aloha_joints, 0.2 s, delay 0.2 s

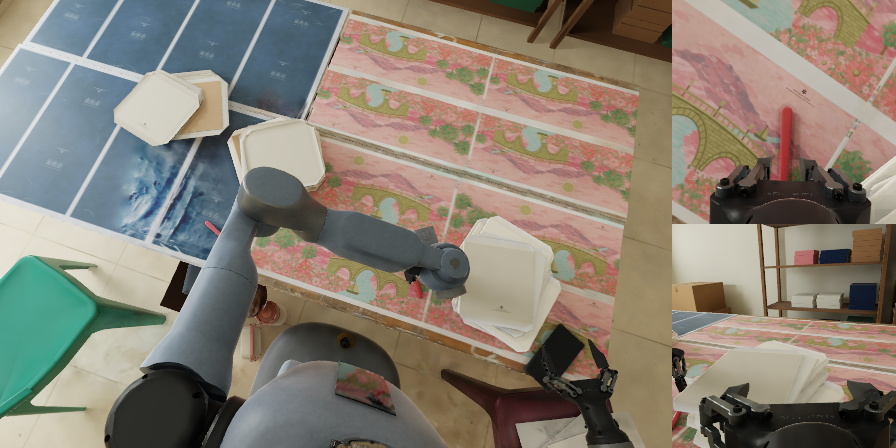R joints -90 81 90 103 17 -6 -77, 297 -440 187, 88 39 -26, 40 -92 -1, 103. L joints 170 84 -109 -89 -160 -31 -74, 371 -117 36, 11 -3 -99, 52 -85 8, 31. Camera 163 57 994, 27 8 -96, 31 -95 1
[2.969, 1.473, -1.907, -1.556, -2.791, -0.538, -1.287, 0.30, -1.568, 1.411, 1.569, 1.799, 0.300, -0.113, -1.346, 1.00]

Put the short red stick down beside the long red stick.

[2.981, 1.480, -1.898, -1.543, -2.784, -0.532, -1.274, 0.31, -1.568, 1.411, 1.569, 1.799, 0.300, -0.113, -1.346, 1.00]
